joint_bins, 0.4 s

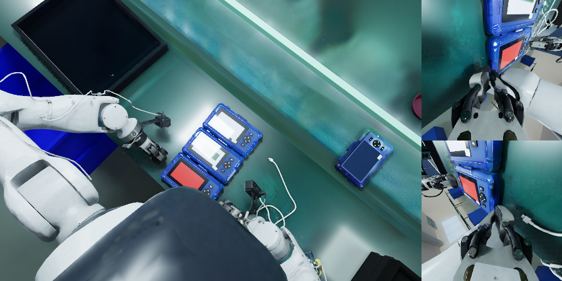R joints -41 -39 1 -114 27 24 24, 212 -2 42, -5 71 -71, 5 -70 -71, 0. L joints 101 -11 -58 -106 -22 -14 -38, 196 260 42, 5 -71 -70, 5 -70 71, 0. Camera 182 16 1020, 18 16 -97, 67 -75 0

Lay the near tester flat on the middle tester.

126 123 127 134 126 126 127 0 125 119 129 132 134 130 125 0
